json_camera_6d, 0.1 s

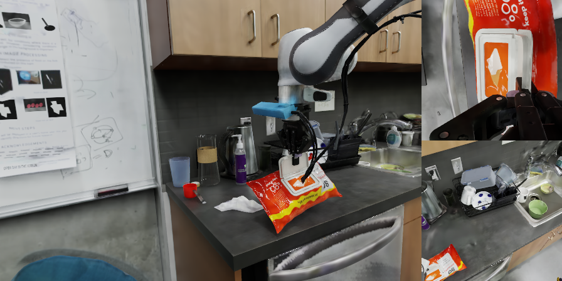R 242 58 668, 7 97 24, -38 -19 90, 4. Camera 333, -6 -99 -14
{"arm": {"position": [0.242, 0.058, 0.668], "rotation": [-0.922, 0.156, -0.356, -0.382, -0.192, 0.904], "gripper": 0.004}}

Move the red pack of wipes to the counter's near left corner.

{"arm": {"position": [0.189, 0.055, 0.661], "rotation": [-0.926, 0.112, -0.362, -0.375, -0.150, 0.915], "gripper": 0.000}}
